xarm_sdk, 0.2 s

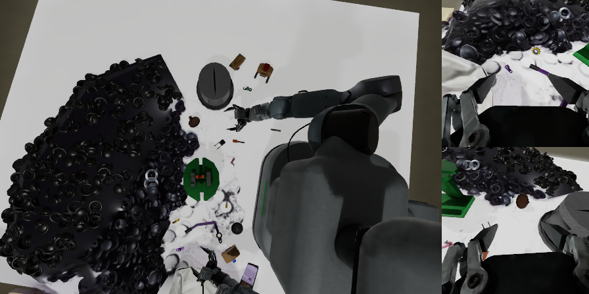R 264 -353 115, 78 16 -60, 28 -96 11, 91. L 302 330 112, 77 -23 -59, -29 -96 -1, 101. Camera 246 -89 1187, 2 -12 -99, -99 -16 0
right.set_servo_cartesian([264.4, -353.2, 114.8, 170.0, -52.5, 24.1])
right.set_gripper_position(766)
left.set_servo_cartesian([302.1, 329.7, 112.3, -179.0, -53.6, -17.5])
left.set_gripper_position(850)

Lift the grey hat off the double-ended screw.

right.set_servo_cartesian([240.0, -373.4, 125.8, 161.6, -51.7, 30.8])
right.set_gripper_position(424)
